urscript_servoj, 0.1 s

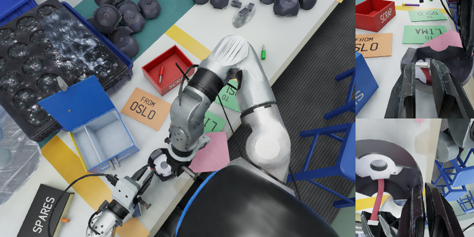R joints -86 -58 77 -41 -76 -56 7, 130 -24 91, -15 43 -89, -97 10 21, 3. L joints -59 74 -96 -17 -56 -26 -28, 192 9 94, 0 -96 -27, -100 -1 2, 13. Camera 102 10 690, 18 -25 -95, -82 -57 0
servoj([-1.5074, -1.0067, 1.3416, -0.7235, -1.3182, -0.9834, 0.1168]) # right
rq_move(247) # right
servoj([-1.0372, 1.2927, -1.6695, -0.2968, -0.9739, -0.4533, -0.4949]) # left
rq_move(215) # left

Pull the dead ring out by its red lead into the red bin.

rq_move(255) # right
servoj([-1.0442, 1.2943, -1.6689, -0.3059, -0.9638, -0.4421, -0.4850]) # left
rq_move(255) # left
